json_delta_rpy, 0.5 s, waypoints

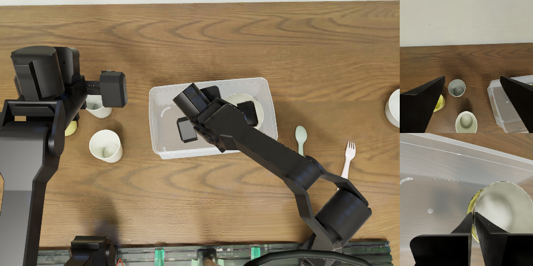R 344 -28 83, 48 -11 -87, 17 -96 22, 2. L 349 247 304, 78 -2 -63, -2 -100 0, 86. Camera 31 30 888, 32 -1 -95, 0 -100 1

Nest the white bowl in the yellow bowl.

{"right": {"position": {"x": -0.1, "y": -0.1, "z": -10.3}, "rotation": {"roll": 0.2, "pitch": -0.1, "yaw": -0.1}, "grip": 0.00}, "left": {"position": {"x": 0.1, "y": 0.0, "z": 0.2}}}
